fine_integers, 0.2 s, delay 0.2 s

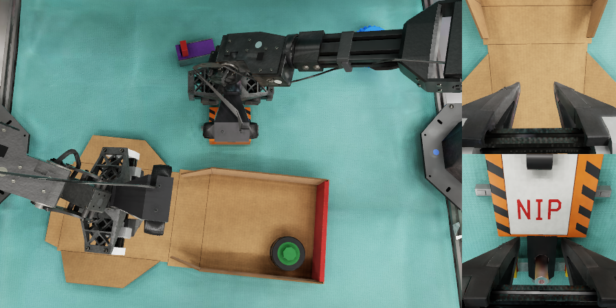R 118 -6 19, 0 0 -100, 0 100 0, 43. L -99 146 112, -4 -31 -95, -99 11 1, 36. Camera -160 13 786, 22 -2 -98, -1 -100 2
11847,-619,1922,69,31381,-41,4307,-9908,14592,11208,19296,-21419,3005,3565

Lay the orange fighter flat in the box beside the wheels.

11765,-671,1754,27,31379,-105,3962,-9917,14567,11223,19308,-21426,2991,3586
